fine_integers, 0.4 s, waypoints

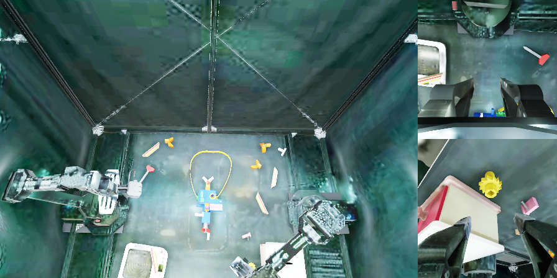R -236 -173 120, 23 -25 -94, 70 71 -2, 48. L 2 337 277, 1 -8 -100, 100 2 1, 33. Camera -226 20 1231, 44 -2 -90, 1 -100 2
-23601,-17287,11989,10702,26122,-2081,4845,230,33675,27717,21590,21924,-837,3336

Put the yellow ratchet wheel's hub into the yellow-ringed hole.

-23157,-17758,8985,10549,26069,-1827,4959,232,33680,27703,21583,21926,-840,3395
